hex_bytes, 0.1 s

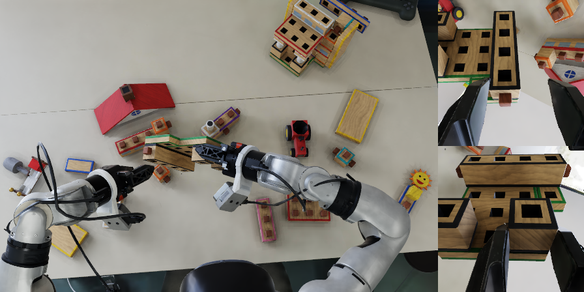R -25 749 234, -78 50 38, -55 -83 -3, 31. L -154 768 205, 49 70 52, -85 52 11, 51. Camera 950, 0 95 31, 100 0 0

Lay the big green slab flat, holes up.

800800800800800800CA47FD7E081A800800800604
